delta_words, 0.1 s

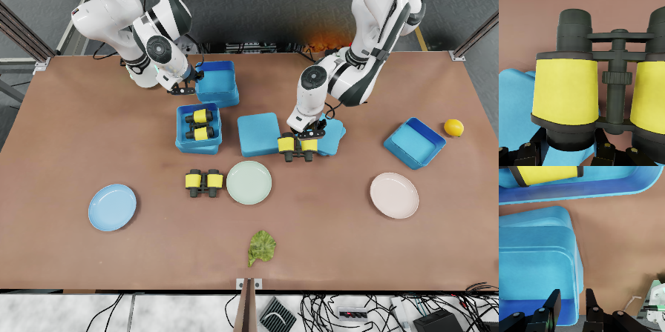R -262 759 675, -3 88 46, -100 0 -7, 30. L 235 815 432, 17 98 1, -98 17 -3, 48. Camera 936, -1 94 33, 100 1 0

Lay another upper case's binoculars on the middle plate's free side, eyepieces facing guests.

R right 1 down 1 tipaway 0 open 1 L right 1 down 12 near 58 tipaway 0 close 40
